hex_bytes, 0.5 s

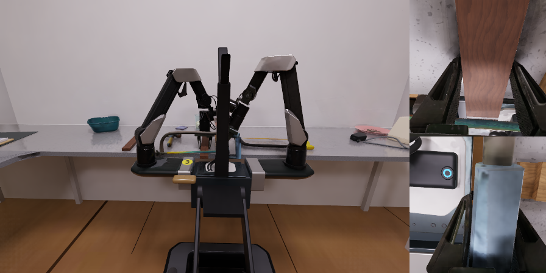R 100 310 872, -42 91 0, 1 1 100, 25. L 0 373 965, 0 100 -7, 100 0 -2, 42. Camera 389, 0 31 95, 100 0 0

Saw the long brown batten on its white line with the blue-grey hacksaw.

5237EE6817FB802811FFF800800800800800800FFF
